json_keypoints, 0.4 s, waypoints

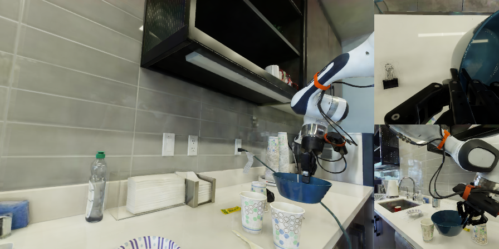R 462 -267 169, 1 40 -92, -1 92 40, 4. Camera 235 532 289, 76 -65 8, -65 -75 7
{"arm": {"points": [460.9, -314.9, 278.9, 461.7, -278.0, 164.1, 461.4, -256.0, 173.7]}}

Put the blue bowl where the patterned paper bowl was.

{"arm": {"points": [460.0, -357.3, 187.3, 460.4, -318.7, 73.2, 460.7, -300.0, 81.3]}}
